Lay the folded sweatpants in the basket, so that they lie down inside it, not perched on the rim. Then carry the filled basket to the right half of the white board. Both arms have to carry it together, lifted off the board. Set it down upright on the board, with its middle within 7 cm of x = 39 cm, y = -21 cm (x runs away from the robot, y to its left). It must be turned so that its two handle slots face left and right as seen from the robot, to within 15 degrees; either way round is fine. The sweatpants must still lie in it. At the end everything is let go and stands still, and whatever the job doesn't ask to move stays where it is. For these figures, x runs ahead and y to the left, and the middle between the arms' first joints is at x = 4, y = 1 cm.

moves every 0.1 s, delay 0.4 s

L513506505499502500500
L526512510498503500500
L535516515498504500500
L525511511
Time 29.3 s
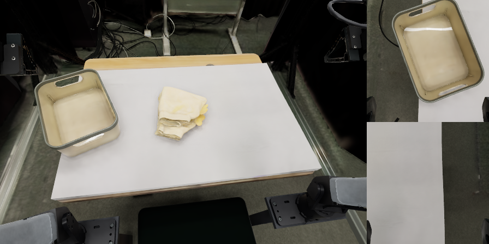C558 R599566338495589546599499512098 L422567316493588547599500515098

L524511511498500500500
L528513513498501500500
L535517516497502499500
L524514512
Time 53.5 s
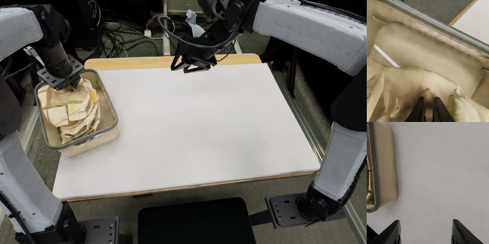C558 R501596354440580508576553537046 L419621352483598514559499581010

R477500499498497505500 L500516498497500498491
R480499499498497505500 L500515499498500498491
R481498499498497504500 L500514499
R482497500499498504500 L500514498497499498491
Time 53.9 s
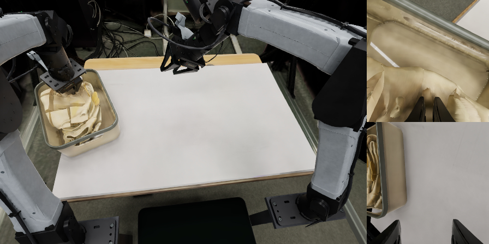C558 R494598356437577505573557537046 L419624353483598514558498581010

R483499499498498504500 L500514498497499498491
R483500498498498504500 L500514498497499498491
R485499498498498503500 L500512498
R488498498499498503500 L500511499
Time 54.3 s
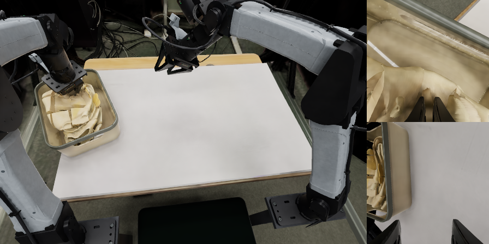C558 R491598356435576504571559537046 L419626353484598514559498581010

R490497497499498503500 L500510499
R492497497499498502500 L500510499
R492498497 L500509499
R492498497 L499509499
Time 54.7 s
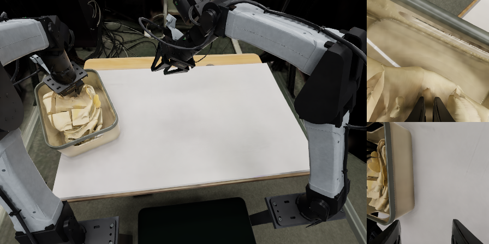C558 R488599357434575502570560537046 L419627353484598513559498581010

R494500496 L499507499
R496501498 L500504500
R499500499
hold
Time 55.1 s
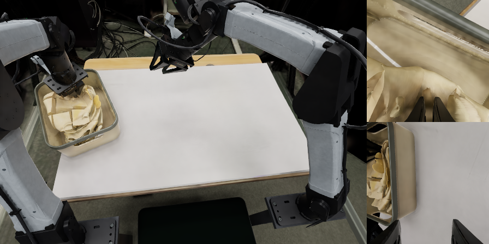C558 R487598356433574502569561538046 L419628352485598512559499581010

hold
hold
L499500500501500500536
L499500500501500500536
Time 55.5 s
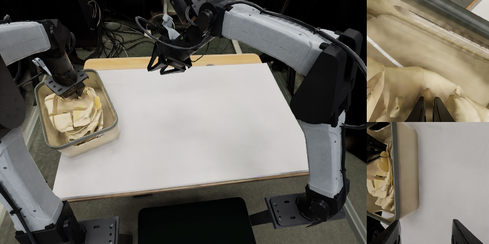C558 R486598356433574501569562538046 L419629352485598511559499581010

L500500498500500500524
L500500497
hold
hold
